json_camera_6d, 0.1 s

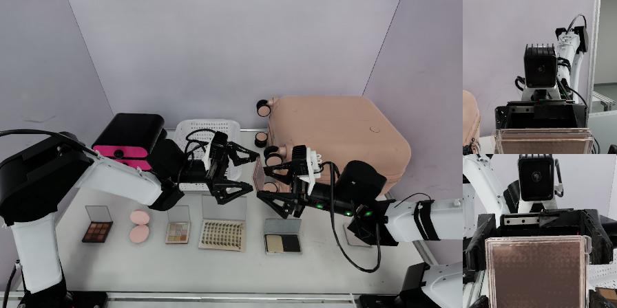R 75 64 531, -97 -22 13, 24 -63 73, 68. L 44 38 520, 94 -3 -34, -24 65 -72, 91. Camera 682, 0 -75 -67
{"right": {"position": [0.075, 0.064, 0.531], "rotation": [0.084, -0.741, -0.667, 0.244, -0.634, 0.734], "gripper": 0.068}, "left": {"position": [0.044, 0.038, 0.520], "rotation": [-0.240, -0.760, -0.604, -0.238, 0.649, -0.723], "gripper": 0.091}}

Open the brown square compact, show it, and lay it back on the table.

{"right": {"position": [0.076, 0.061, 0.529], "rotation": [0.093, -0.733, -0.674, 0.250, -0.638, 0.728], "gripper": 0.057}, "left": {"position": [0.043, 0.039, 0.517], "rotation": [-0.237, -0.759, -0.607, -0.247, 0.651, -0.718], "gripper": 0.091}}
